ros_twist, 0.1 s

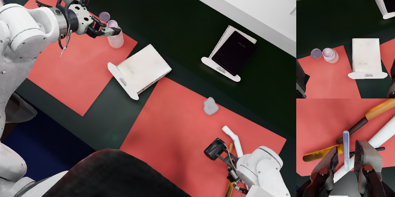R 351 -242 49, 0 -2 -100, 98 -19 0, 22. L 460 336 351, 80 -24 -55, -29 -96 0, 120. Camera 188 5 1029, 20 14 -97, 57 -82 0

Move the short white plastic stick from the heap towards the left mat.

right_twist: {linear: {x: -0.005, y: 0.016, z: -0.030}, angular: {x: -0.07, y: -0.01, z: 0.03}}
right_gripper: {position: 0.022}
left_twist: {linear: {x: 0.000, y: 0.000, z: 0.000}, angular: {x: 0.00, y: 0.00, z: 0.00}}
left_gripper: {position: 0.120}
